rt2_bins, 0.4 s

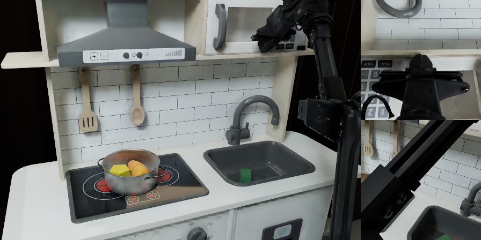R 386 -147 283, 75 -2 -67, 4 100 2, 0. Camera -194 333 385, 84 -40 -37, -42 -91 3

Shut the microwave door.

0 110 140 123 125 128 130 255
